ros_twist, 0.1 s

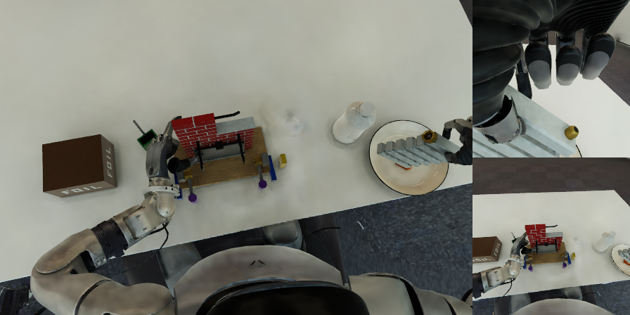R 233 -385 166, 5 5 -100, -98 18 -5, 23, tips -5 -73 136, -7 -109 136, 3 -76 82, 19 -75 79, 34 -83 75. L 316 111 84, 50 -68 -54, 87 39 31, 78, tips -18 52 135, -18 147 127, 1 81 78, 15 83 79, 31 83 74. Camera 83 26 718, 28 -2 -96, -8 -100 0

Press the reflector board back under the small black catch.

right_twist: {linear: {x: 0.000, y: 0.000, z: 0.000}, angular: {x: 0.00, y: 0.00, z: 0.00}}
right_gripper: {position: 0.008}
right_thumb: {thumb_x: 0.000, thumb_y: 0.000, thumb_z: 0.000}
right_index: {index_x: 0.000, index_y: 0.000, index_z: 0.000}
right_middle: {middle_x: 0.000, middle_y: 0.000, middle_z: 0.000}
right_ring: {ring_x: 0.000, ring_y: 0.000, ring_z: 0.000}
right_little: {little_x: 0.000, little_y: 0.000, little_z: 0.000}
left_twist: {linear: {x: -0.029, y: -0.003, z: 0.004}, angular: {x: 0.00, y: 0.00, z: 0.00}}
left_gripper: {position: 0.082}
left_thumb: {thumb_x: 0.000, thumb_y: 0.000, thumb_z: 0.000}
left_index: {index_x: 0.000, index_y: 0.000, index_z: 0.000}
left_middle: {middle_x: 0.000, middle_y: 0.000, middle_z: 0.000}
left_ring: {ring_x: 0.000, ring_y: 0.000, ring_z: 0.000}
left_little: {little_x: 0.000, little_y: 0.000, little_z: 0.000}
